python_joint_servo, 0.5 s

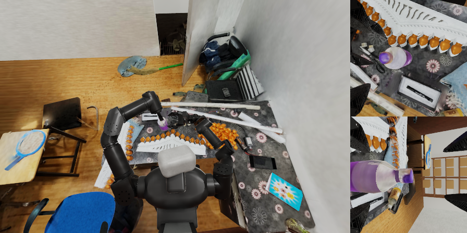R joints -38 -26 49 -74 -28 3 52, 500 61 188, 11 95 -31, 99 -11 1, 92. L joints -119 23 -114 -84 -101 -70 35, 503 109 314, 3 -10 -99, 92 39 -1, 92. Camera 33 2 1349, 40 -1 -92, -4 -100 0
right.servo_j([-0.672, -0.452, 0.856, -1.299, -0.482, 0.053, 0.899])
right.gripper.move(0.092)
left.servo_j([-2.069, 0.401, -1.983, -1.463, -1.765, -1.226, 0.605])
left.gripper.move(0.092)

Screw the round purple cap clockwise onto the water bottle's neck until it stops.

finish()
